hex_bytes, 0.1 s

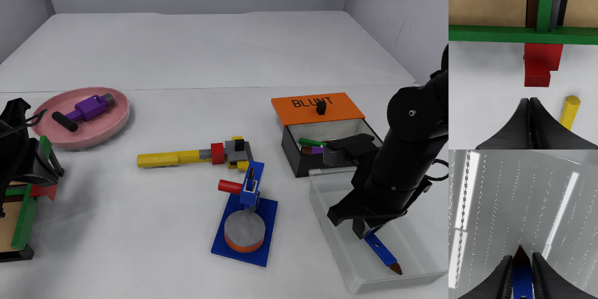R 222 411 273, 0 100 1, 93 0 36, 15. L -252 322 293, 21 94 28, -16 -25 95, 0. Camera 427, 0 67 74, 100 0 0

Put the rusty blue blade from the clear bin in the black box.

8087FB7C5800800800FFF800800800800800800FFF
